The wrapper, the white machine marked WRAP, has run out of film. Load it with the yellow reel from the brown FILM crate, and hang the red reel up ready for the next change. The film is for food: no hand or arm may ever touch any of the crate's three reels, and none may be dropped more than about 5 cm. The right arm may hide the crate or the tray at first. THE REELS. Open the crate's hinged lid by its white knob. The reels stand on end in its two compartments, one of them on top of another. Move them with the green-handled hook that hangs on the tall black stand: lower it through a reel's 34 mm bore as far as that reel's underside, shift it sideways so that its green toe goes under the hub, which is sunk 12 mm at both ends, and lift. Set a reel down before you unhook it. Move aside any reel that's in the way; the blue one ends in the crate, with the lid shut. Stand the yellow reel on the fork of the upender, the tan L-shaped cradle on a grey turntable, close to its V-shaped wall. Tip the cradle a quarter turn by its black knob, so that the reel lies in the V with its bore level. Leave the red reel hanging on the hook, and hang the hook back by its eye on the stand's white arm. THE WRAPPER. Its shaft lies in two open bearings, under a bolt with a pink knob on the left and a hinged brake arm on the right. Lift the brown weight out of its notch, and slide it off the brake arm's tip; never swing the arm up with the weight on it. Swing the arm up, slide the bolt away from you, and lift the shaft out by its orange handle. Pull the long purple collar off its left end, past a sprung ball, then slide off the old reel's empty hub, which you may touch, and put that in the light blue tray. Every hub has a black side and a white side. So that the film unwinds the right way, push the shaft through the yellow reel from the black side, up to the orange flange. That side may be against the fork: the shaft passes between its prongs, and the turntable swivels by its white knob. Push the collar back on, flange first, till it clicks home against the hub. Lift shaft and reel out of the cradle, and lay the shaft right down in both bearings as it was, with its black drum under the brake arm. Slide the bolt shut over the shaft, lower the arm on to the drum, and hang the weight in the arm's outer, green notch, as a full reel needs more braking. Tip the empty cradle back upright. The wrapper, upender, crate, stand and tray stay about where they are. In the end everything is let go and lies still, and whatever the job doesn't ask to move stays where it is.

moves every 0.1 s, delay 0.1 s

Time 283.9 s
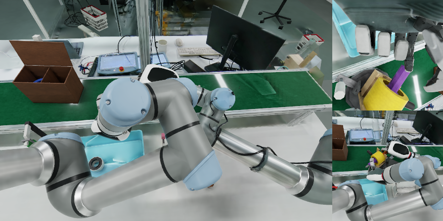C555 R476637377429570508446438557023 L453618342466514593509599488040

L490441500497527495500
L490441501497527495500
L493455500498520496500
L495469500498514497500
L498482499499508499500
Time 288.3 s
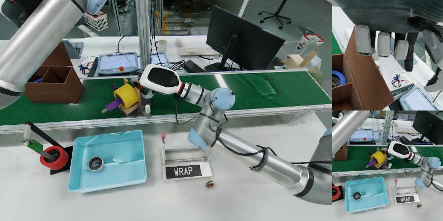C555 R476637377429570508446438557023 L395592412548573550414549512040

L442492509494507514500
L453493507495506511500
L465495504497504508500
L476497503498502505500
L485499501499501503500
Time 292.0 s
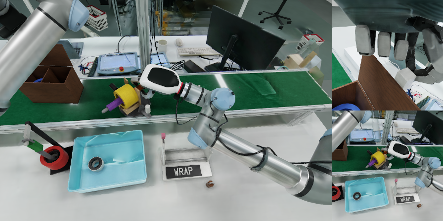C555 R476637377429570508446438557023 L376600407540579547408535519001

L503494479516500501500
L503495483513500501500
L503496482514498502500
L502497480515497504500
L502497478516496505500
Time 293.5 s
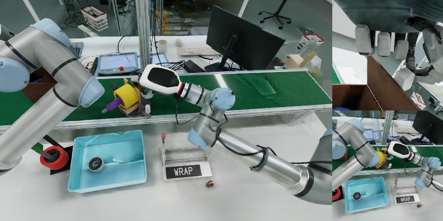C555 R476637377429570508446438557023 L376598391524553582403514520001

L503505481512495503500
L503506480512494504500
L503505483510495503500
L503507483506495503500
L503509483503494503500
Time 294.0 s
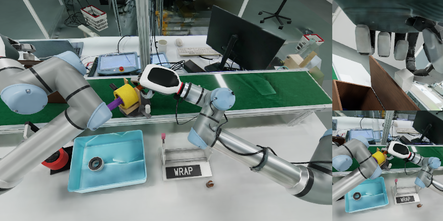C555 R476637377429570508446438557023 L376599385517543589401508515001

L502511481500494503500
L502509485499495503500
L502510484499495503500
L502511484498494503500
L501513483498493503500
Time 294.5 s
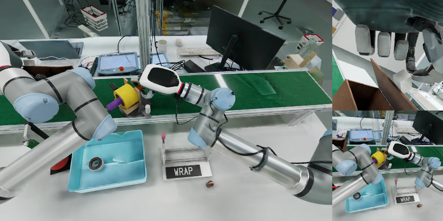C555 R476637377429570508446438557023 L376602380511542590401505509001

L501511486498494503500
L501513486498494503500
L501514486498494503500
L502516484498494503500
L502514487499495503500
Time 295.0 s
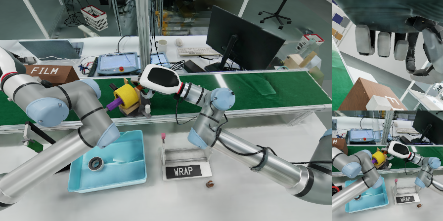C555 R476637377429570508446438557023 L376605376503544590400502503001

L502515487499496502500
L502517488499497501500
L501519487498498501500
L501516489
L501517489
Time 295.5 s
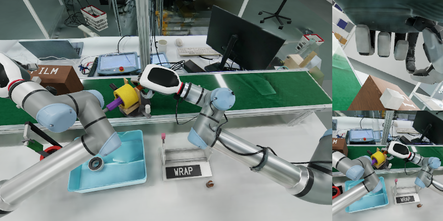C555 R476637377429570508446438557023 L376610372499545589400500498001

L501518490
L502519490498500500500
L502517492
L502508492
L502499493
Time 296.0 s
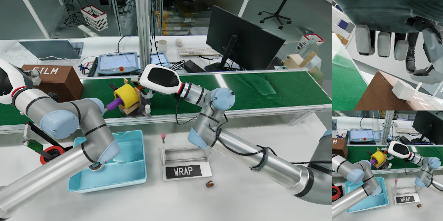C555 R476637377429570508446438557023 L376615369498546589400499498001

L502480488499500500540
L502464482500500499540
L501467484500500500528
L501474488500500499510
L501484492500500500507
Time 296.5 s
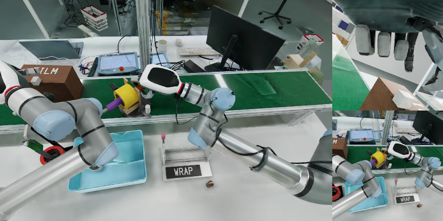C555 R476637377429570508446438557023 L377609366498547588400500498038

L501492496500500500505
L501496498
L501498499
hold
hold
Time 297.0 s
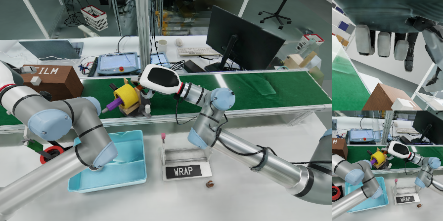C555 R476637377429570508446438557023 L377606364498547588400499498039

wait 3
L499501500500500499500
L494503498499500497500
L486505496498500495500
L478508494497501492500
L471511492496501489500
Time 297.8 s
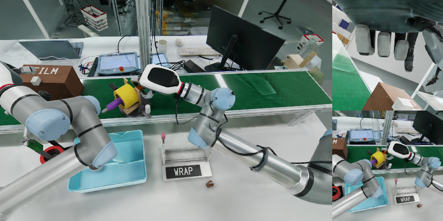C555 R476637377429570508446438557023 L376607364499547588400502498039

L467514492495503487500
L468516493494506485500
L473516496494510484500
L480514500494515484500
L490509504495520484500
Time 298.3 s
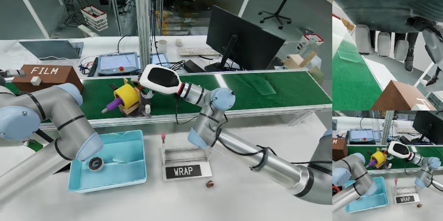C555 R476637377429570508446438557023 L367611362510551585401516502039

L501501508496525487500
L511491511498530490500
L521479513501534494500
L528467513504537499500
L534456511507538504500
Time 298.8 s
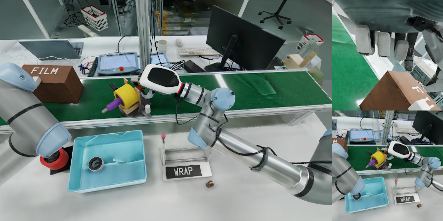C555 R476637377429570508446438557023 L368611364539551577408530526039

L537448507510538508500
L537442503512537512500
L536440499514534514500
L533441496515530515500
L528445494514526515500
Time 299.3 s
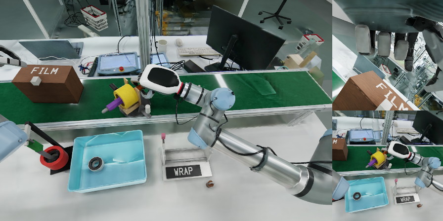C555 R476637377429570508446438557023 L379597366562549562424519562039

L523454493513520513500
L516465494510514511500
L510477495507509507500
L505487497504505504500
L501493498502503502500
